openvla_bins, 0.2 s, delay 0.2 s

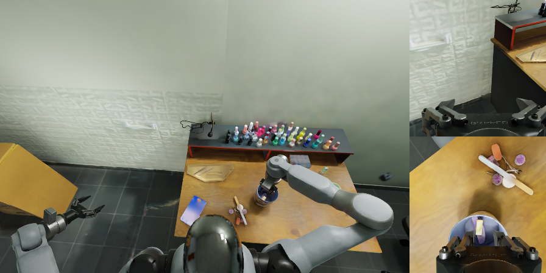R 343 324 1126, 3 62 78, -76 -50 43, 32. L -556 331 1021, 41 -22 89, 88 35 -32, 102. Camera 1272, -3 -62 -78

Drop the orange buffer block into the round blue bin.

111 143 126 128 122 120 82 128 128 128 128 128 128 255
